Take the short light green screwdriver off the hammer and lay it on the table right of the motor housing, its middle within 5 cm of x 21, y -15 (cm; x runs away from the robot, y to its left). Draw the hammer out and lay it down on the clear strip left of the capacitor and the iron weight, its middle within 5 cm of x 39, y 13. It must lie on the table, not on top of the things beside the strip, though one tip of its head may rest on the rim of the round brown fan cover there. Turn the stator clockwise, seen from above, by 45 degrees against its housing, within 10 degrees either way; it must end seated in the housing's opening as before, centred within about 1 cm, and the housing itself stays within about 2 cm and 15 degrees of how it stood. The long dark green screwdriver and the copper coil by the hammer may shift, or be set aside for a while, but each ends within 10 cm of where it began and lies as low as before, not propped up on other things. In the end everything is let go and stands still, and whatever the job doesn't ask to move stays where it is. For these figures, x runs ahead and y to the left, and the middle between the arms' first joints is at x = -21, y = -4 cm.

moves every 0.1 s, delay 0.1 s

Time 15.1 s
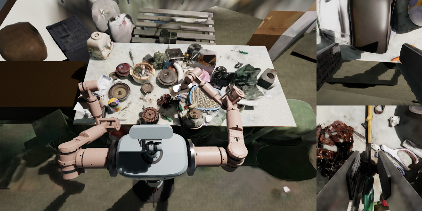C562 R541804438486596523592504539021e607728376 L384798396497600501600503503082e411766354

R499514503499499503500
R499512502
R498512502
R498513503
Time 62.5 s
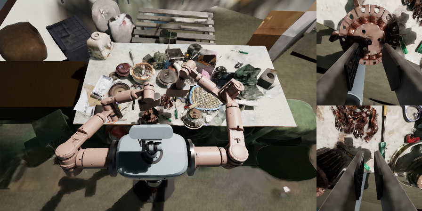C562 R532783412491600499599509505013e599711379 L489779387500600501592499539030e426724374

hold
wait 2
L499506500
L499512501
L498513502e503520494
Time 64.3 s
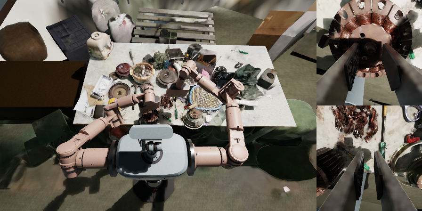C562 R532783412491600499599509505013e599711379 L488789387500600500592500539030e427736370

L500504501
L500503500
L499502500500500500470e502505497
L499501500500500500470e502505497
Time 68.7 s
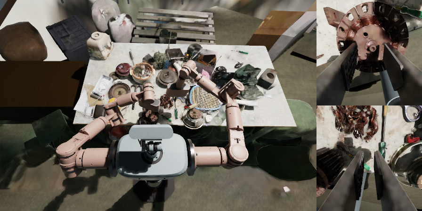C562 R532783412491600499599509505013e599711379 L486783388500600500593500462034e427733371

L484455505501493500500
L483458505500494500500
L484462505500494500500
L489472504500495499500
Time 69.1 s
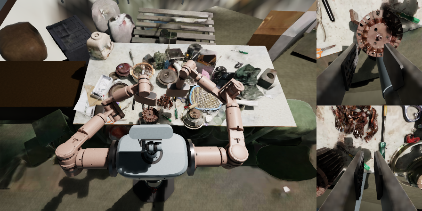C562 R532783412491600499599509505013e599711379 L481766389500600500596500470034e427724374

L492481503500497499500
L496491501e492488504
L499497500e494491503
hold
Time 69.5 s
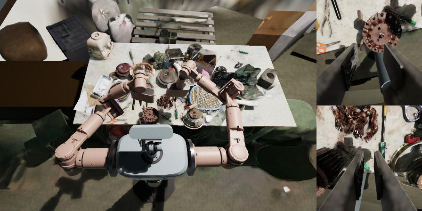C562 R532783412491600499599509505013e599711379 L478759390501600500597499474034e425719375

hold
hold
hold
hold
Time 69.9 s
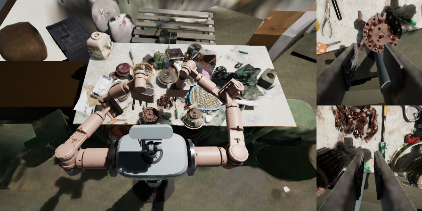C562 R532783412491600499599509505013e599711379 L478759390501600500597499474034e424718375

hold
hold
hold
hold
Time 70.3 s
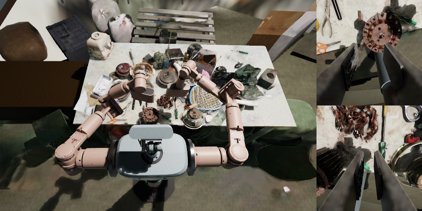C562 R532783412491600499599509505013e599711379 L478759390501600500597499474034e424718375

hold
hold
hold
hold
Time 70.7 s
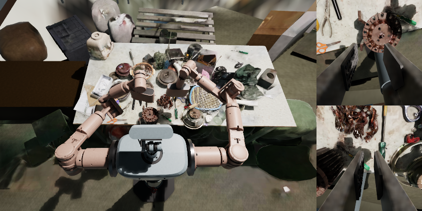C562 R532783412491600499599509505013e599711379 L478759390501600500597499474034e424718375

done
